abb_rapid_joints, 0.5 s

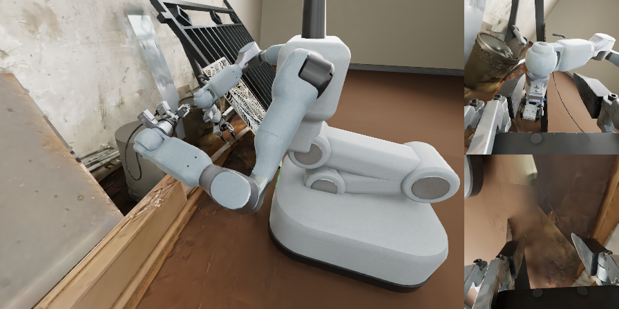R joints 18 56 -83 81 7 -40 -87, 356 -230 243, -43 -23 -87, 89 7 -45, 59. L joints 41 -47 -6 -90 -68 37 59, 471 43 526, 11 -99 4, -77 -6 63, 59. Camera 0 819 860, 26 -80 -55, -95 -31 0
T_ROB_R: MoveAbsJ [17.8,56.3,-83.3,81.4,7.4,-40.0,-87.1], vmax, fine, tool0;
T_ROB_R: g_MoveTo 58.5;
T_ROB_L: MoveAbsJ [41.2,-47.0,-6.2,-89.5,-67.6,37.4,58.7], vmax, fine, tool0;
T_ROB_L: g_MoveTo 58.8;

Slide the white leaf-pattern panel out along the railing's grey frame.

T_ROB_R: MoveAbsJ [30.4,64.8,-104.4,84.1,16.0,-38.7,-87.7], vmax, fine, tool0;
T_ROB_R: g_MoveTo 59.6;
T_ROB_L: MoveAbsJ [39.0,-44.0,-1.0,-90.0,-72.5,34.6,56.6], vmax, fine, tool0;
T_ROB_L: g_MoveTo 60.1;
